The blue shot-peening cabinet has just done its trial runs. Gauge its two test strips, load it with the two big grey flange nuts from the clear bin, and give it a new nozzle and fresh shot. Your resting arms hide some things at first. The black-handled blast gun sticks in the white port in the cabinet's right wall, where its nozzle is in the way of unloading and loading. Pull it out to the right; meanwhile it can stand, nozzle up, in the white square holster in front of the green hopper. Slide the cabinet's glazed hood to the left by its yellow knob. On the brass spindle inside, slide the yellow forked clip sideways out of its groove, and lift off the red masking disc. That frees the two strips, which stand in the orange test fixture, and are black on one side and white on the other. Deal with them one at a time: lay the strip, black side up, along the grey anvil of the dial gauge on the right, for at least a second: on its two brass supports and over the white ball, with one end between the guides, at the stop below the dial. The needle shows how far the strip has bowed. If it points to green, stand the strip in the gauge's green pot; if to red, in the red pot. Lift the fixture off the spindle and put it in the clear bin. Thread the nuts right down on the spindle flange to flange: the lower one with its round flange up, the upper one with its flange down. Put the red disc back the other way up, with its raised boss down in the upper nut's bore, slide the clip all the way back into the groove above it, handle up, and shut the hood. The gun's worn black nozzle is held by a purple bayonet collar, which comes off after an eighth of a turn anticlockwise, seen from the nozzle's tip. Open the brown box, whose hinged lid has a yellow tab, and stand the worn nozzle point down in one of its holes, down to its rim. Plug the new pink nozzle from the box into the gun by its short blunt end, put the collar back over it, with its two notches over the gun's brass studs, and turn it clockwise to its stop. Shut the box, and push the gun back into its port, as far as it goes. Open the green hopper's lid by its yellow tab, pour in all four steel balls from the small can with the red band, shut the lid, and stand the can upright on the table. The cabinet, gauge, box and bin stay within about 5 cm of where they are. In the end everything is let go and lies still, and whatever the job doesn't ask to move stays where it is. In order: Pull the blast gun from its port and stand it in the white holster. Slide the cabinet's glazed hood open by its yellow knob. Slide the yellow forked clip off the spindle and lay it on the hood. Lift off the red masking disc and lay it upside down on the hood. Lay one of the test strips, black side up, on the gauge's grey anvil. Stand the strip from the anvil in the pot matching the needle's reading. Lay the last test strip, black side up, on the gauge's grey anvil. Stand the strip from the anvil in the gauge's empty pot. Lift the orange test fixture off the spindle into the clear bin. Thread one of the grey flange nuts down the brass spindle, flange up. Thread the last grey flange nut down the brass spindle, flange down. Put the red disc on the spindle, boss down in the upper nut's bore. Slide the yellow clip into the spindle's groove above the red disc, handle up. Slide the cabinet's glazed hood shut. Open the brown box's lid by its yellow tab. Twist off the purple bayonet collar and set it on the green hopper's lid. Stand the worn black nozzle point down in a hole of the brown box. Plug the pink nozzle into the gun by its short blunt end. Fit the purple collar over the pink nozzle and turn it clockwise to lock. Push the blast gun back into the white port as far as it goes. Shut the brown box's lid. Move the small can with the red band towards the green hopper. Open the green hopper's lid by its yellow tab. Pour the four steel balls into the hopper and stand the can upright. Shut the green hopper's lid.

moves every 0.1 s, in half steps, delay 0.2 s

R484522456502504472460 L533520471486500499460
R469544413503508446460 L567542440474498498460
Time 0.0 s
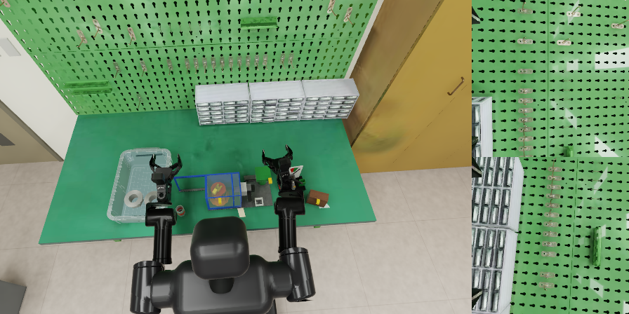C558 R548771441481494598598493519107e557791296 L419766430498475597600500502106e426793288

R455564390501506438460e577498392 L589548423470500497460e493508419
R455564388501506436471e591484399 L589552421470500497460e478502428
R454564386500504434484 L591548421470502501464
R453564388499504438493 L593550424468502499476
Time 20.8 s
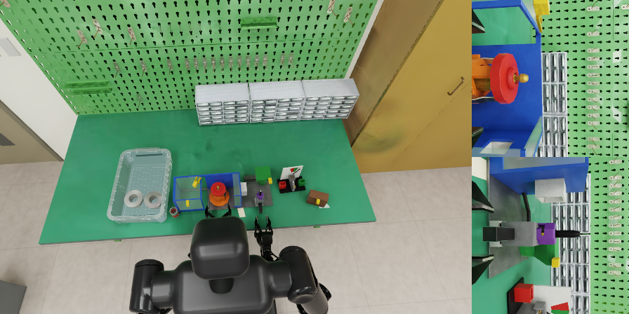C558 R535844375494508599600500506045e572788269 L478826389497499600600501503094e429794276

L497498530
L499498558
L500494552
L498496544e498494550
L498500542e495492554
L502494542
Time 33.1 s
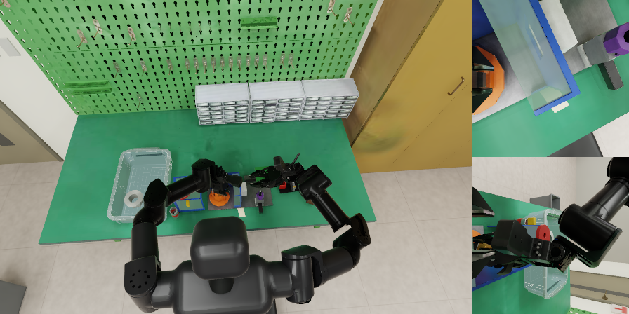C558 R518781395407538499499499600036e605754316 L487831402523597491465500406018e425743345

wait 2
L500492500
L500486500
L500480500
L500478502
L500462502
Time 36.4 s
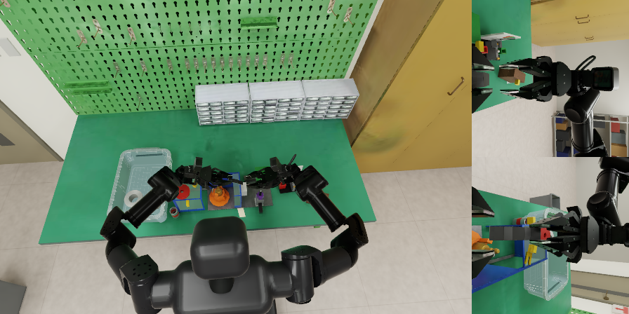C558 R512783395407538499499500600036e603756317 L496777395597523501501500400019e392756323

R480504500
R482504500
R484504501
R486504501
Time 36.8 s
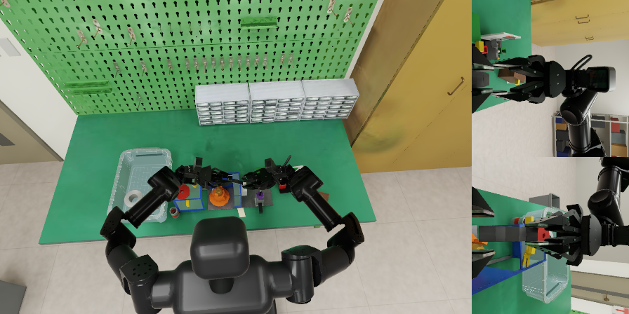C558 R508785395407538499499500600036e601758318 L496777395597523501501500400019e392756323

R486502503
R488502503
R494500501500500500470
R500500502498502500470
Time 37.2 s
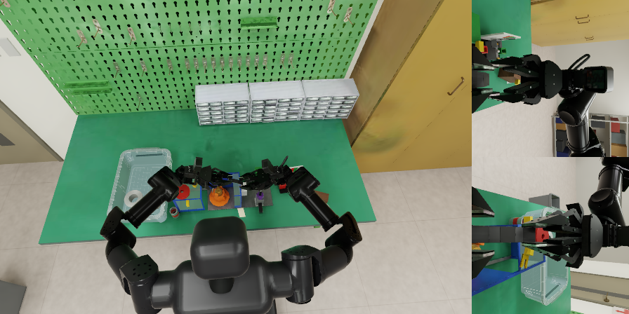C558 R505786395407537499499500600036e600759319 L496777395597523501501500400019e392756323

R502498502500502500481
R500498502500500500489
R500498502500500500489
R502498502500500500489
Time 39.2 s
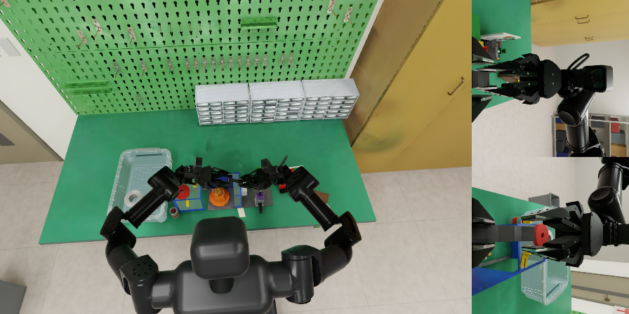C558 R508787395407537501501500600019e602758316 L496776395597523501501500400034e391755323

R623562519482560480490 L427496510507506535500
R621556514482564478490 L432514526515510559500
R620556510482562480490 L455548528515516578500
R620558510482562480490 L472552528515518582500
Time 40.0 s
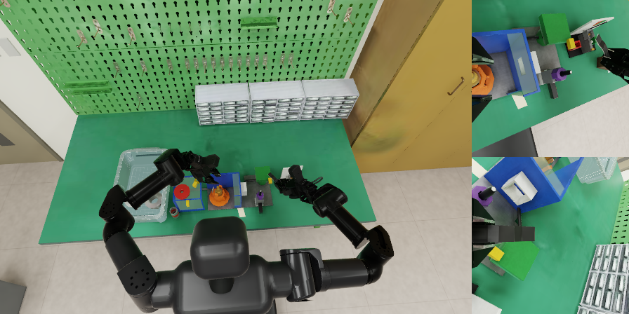C558 R559809406451565558580507559019e617743299 L478793403544590497480507402034e400734338

R613554518483564485490 L466562527515518586500e615474546
R578576529487546489490 L474588520511512559500e592516526
R540594544495528494490 L490618505503506532500
R509594537498514500490 L486582499499502516500
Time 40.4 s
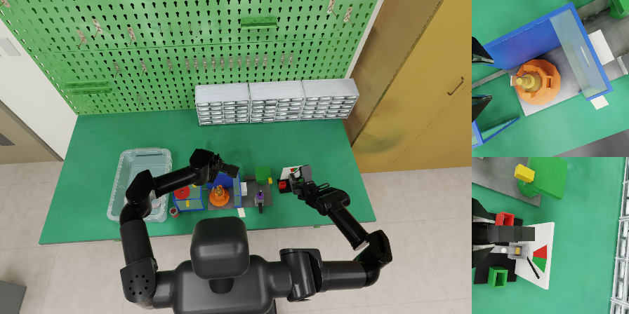C558 R582821410487576564598500520019e614750299 L472806408492599506465503406034e417729346

R492582525 L497530494
R493544513 L498500504
R494514503
R498498504
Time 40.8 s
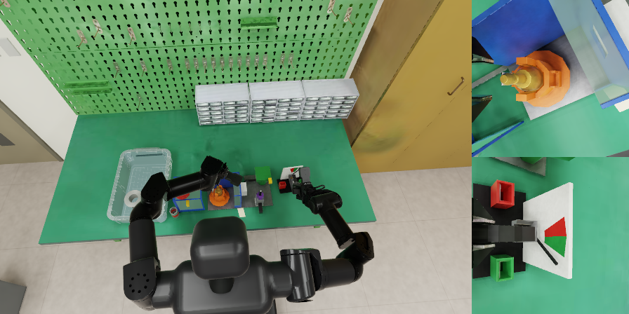C558 R583838415491577563599500514019e607760304 L470817408485599505465500406034e424733347

hold
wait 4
R498508502498500500490
R498516502
R498516502
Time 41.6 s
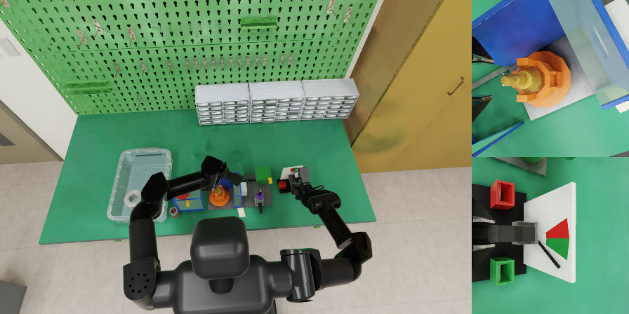C558 R583838416491577563599500514019e606761304 L470817408485599506465500406034e424733347

R498516502498500500490
R500508502
R500508502
R500512502
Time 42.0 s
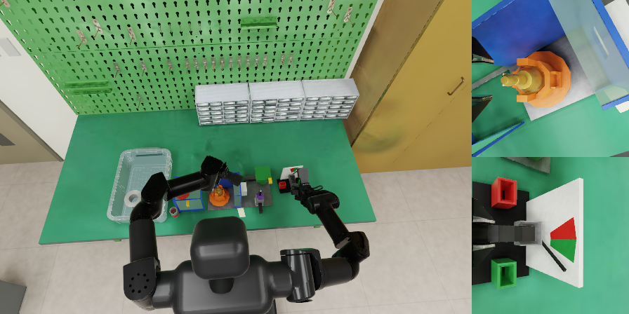C558 R583841416491577563599500514019e605762305 L470817408485599506465500406034e424733347

R498510500
R498504504
R499500512
R499498508500500500516
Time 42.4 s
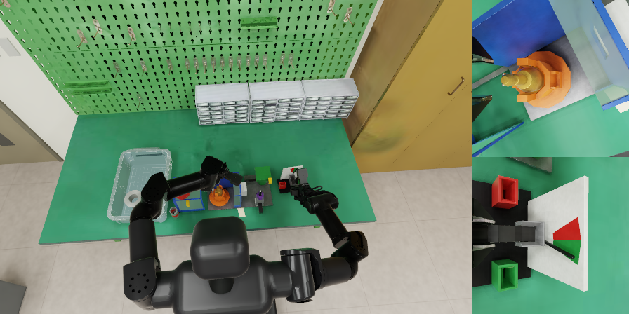C558 R583842417491578562599500514019e604763306 L470817408485599506465500406034e424733347

R500498502500500500516
R500500500500500500513
hold
hold
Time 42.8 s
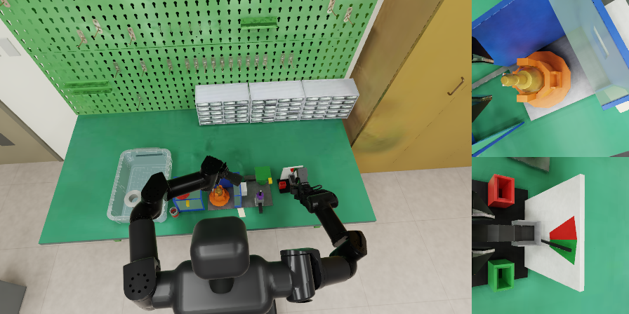C558 R583842418491577563599500514033e603763307 L470817408485599506465500406034e424733347

hold
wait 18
R500500500500500500473
R500500500500500500473
R500500500500500500482
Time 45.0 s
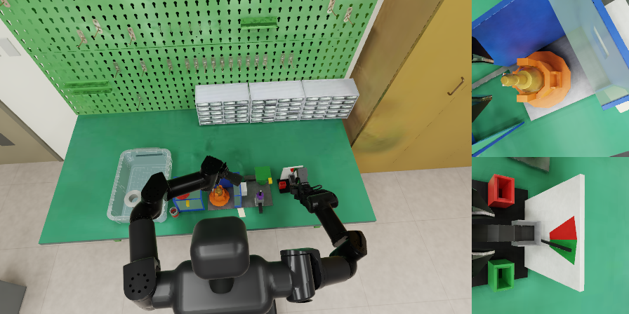C558 R583842418491577563599500514025e603763307 L470817408485599506465500406034e424733347

R500500500500500500489
R500500500500500500489
R500500500500500500489
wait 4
R500486498
R501472494
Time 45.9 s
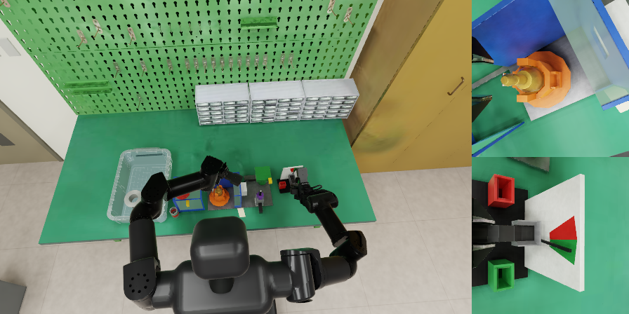C558 R583842418491577563599500514019e604762307 L470817408485599506465500406034e424733347

R507448485503482486490
R514434475504466472490
R520448482506446454490
R519468492507432442490
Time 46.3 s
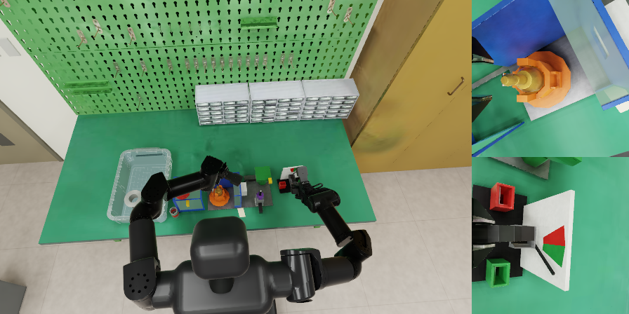C558 R583832415490577563596491526019e608757306 L470817408485599506465500406034e424733347

R518474500507426438490
R518470504509426441490
R520470504511428441490
R518472502511428441490
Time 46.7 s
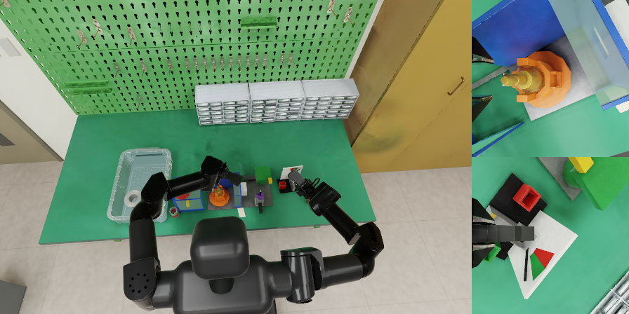C558 R587826415490578562558454567019e614746305 L470817408485599506465500406034e424733347

R518476504509428441490
R519480508509428441490
R522490522509428439490
R521498534509430439490
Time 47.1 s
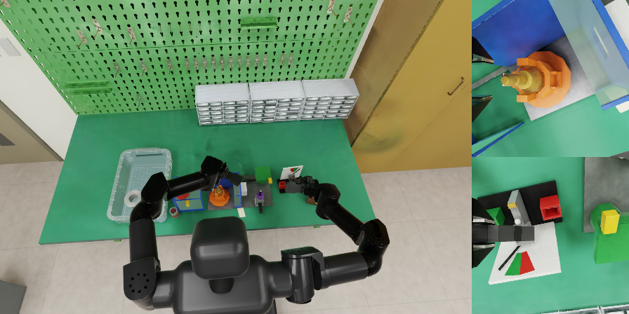C558 R588821415489577563491436577019e616740306 L470817408485599506465500406034e424733347

R517502542511430441490
R512502545511430443490
R514502547509430443490
R512498549511430441490
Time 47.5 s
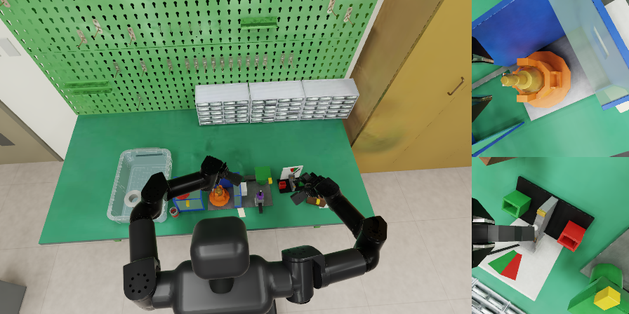C558 R592823422490577563428451549019e614740312 L470817408485599506465500406034e424733347

R510496551511430441490
R508498549511428443490
R505510535507450460490
R503526514504474476490
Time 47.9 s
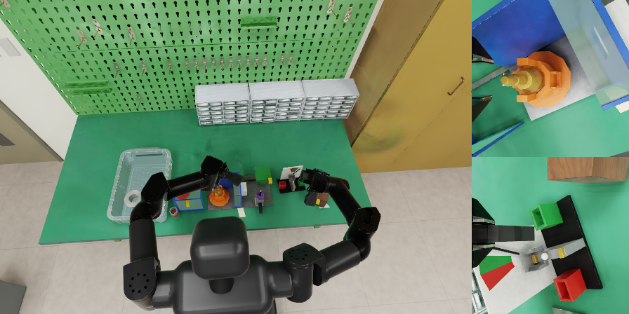C558 R594824431490577563401489498019e609741321 L470817408485599506465500406034e424733347

R500522504501488490490
R498510500
hold
hold
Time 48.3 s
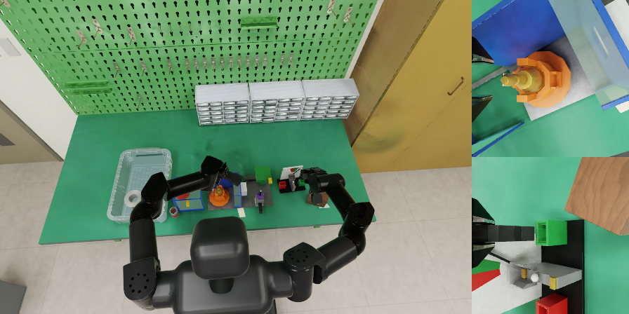C558 R594827432490577563401499486019e606741324 L470817408485599506465500406034e424733347

hold
R500510498502500498490
R498520498504500498490
R497534490
R499538488
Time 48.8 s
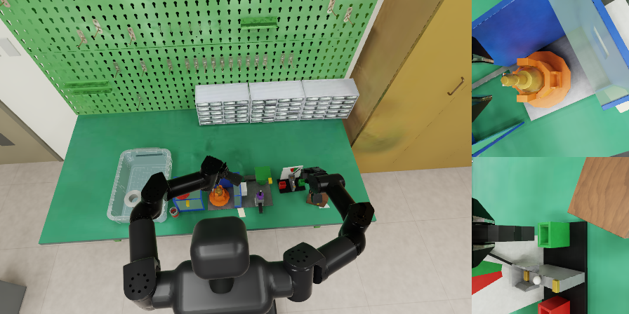C558 R594828433491575565401500486019e606742324 L470817408485599506465500406034e424733347

R501536488
R502534482
R502540478494500497490
R502544474492500497490
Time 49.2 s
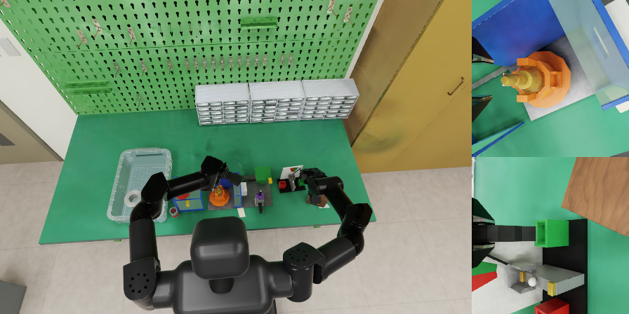C558 R594829434490573567401499486019e606744324 L470817408485599506465500406034e424733347

R503550470492500497490
R503554468490498497490
R503560464488498497490
R505564462488500497490
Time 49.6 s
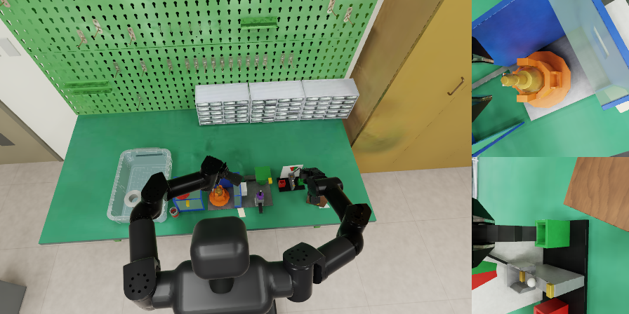C558 R594830435490572569401499486019e605745324 L470817408485599506465500406034e424733347

R505562462488500497516
R505562462488500497516
R502540474492500497512
hold
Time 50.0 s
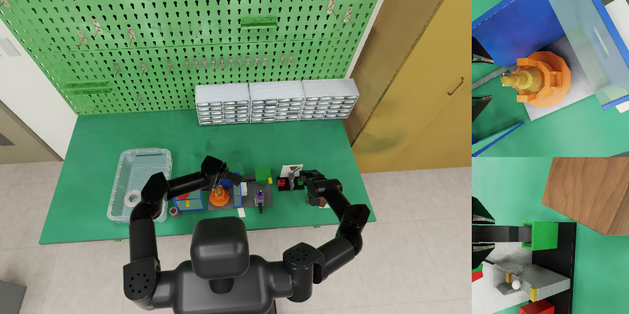C558 R594838430491576565401500486030e605746324 L470817408485599506465500406034e424733347

hold
hold
hold
hold
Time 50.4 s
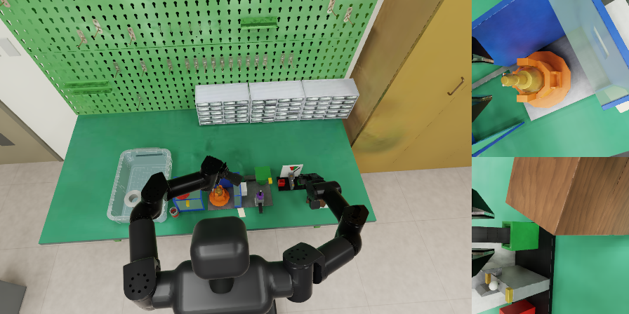C558 R595838430491575565401500487033e604747324 L470817408485599506465500406034e424734347

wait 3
L496524502
L492544501500504500500
L492540497
L494534497
L496530500
L494530497
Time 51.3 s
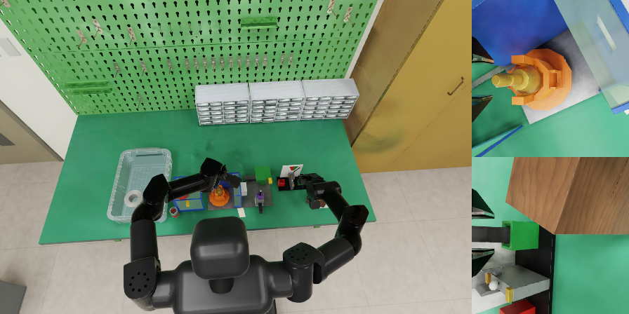C558 R594838430491575565401500487033e604747324 L469823409485599506463500407034e425736347

L496522498
L498520498e501522494
L498518498e499522494
L499520494
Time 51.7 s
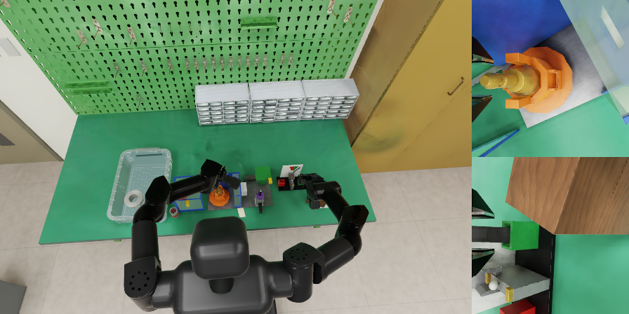C558 R594838430491575565401500487033e604747324 L468827410484598507463501407034e426739346

L496518498
L498518500
L500512500
L500508498500502500473
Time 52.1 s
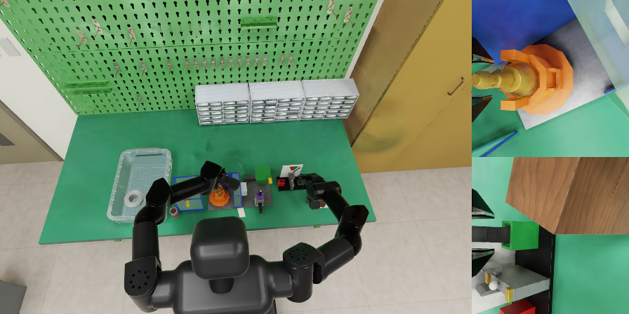C558 R594838430491575565401500487033e604747324 L468830409485599506463500407034e426742345

L500504498500502500473
L498504498500500500482
L498504498498500500489
L498504498498500500489
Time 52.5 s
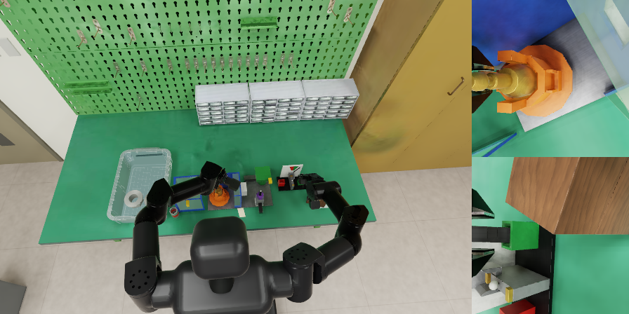C558 R594838430491575565401500487033e604747324 L468831410485599507462500407019e427742345

L498504498500500500489
L500504496
L500504496
L500504498
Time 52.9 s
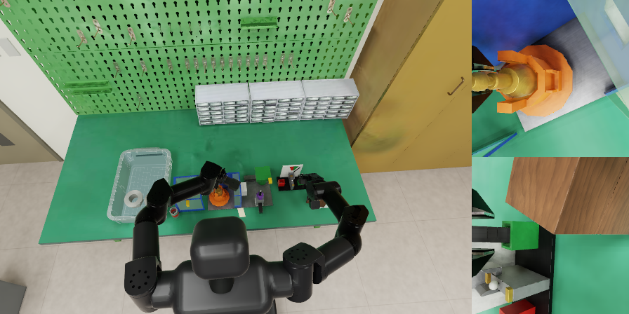C558 R594838430491575565401500487033e605746324 L468831410485599506462500407019e427742345

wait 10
R498464472497510510500 L500496498
R495428443496522520500 L500488498
R490420447495546540500 L500482498
R478436456491564555500 L500478502
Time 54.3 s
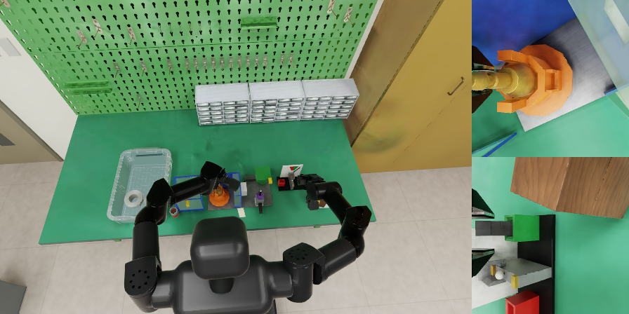C558 R593831425491576565400492495033e608744319 L468831409485599506462500407019e426742345

R467444459491570559500 L500460504
R470446457491570559500 L500444504
R458446454495564562500 L501434506
R448446453499558562500 L502434504
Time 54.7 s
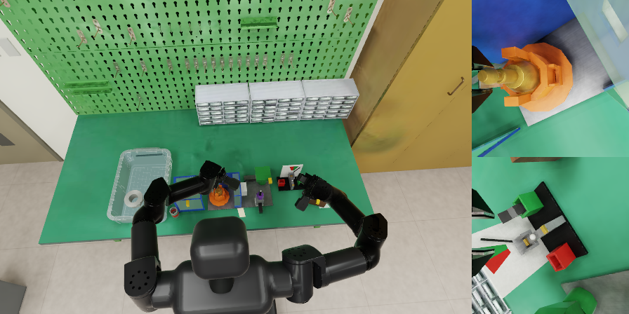C558 R586818418491575565423453544033e616736308 L468825409484599506462499408019e424739346

R420456451520522550500 L502404504e476464502
R398464453543492534500 L504374504500498498490e472450504
R392482447548480526500 L518384500488482475490
R390484448550476522500 L529406490474468456490
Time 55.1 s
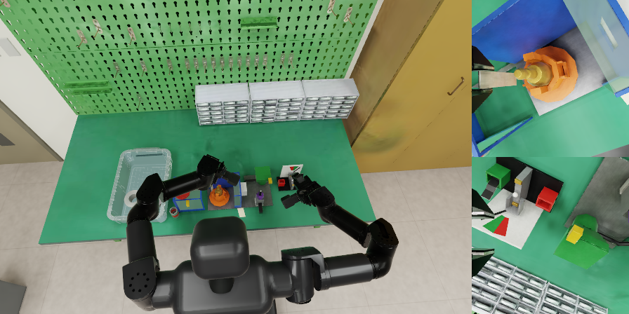C558 R570805411478557579457421544033e620733301 L467808408484599504463498407019e419733346

R390484452552474523500 L527438488467458445490
R386484452552474525500 L531462485463452439490
R391486457552476525500 L530474478459452438490
R389484458552476523500 L530474480459452438490
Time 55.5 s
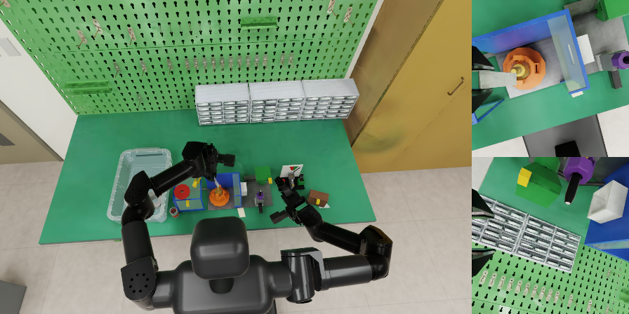C558 R547797402455514588468405499033e617741300 L474794404523595481486484402019e414733345

R389482460552476523500 L532474483457452438490
R389478460554474525500 L530476480457452438490
R389478462556474525500e412606515 L528476480459452438490
R386476466556476523500e398600523 L526476478457454438490
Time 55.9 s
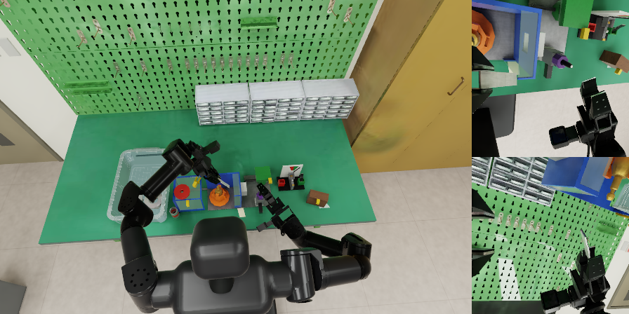C558 R524791393440470574489411455033e607760302 L482789399569566471505455411019e409744340

R435490484531488515500 L528474478457454438490
R480500502506498504500 L528476478457454438490
R501500506 L511486485475474464490
L499498494493492489490
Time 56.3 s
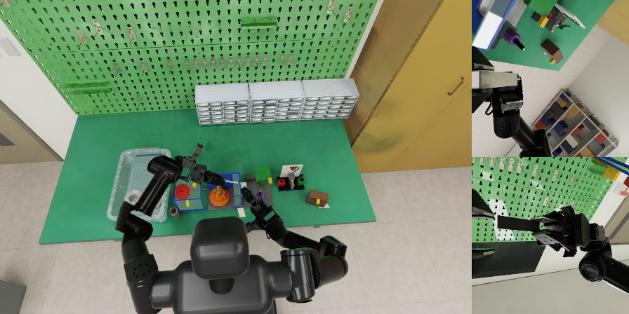C558 R509788388437447557504424435033e594773304 L488784395597521487506427432019e406758331

L502490502
L502494500
L502494500
L500494500
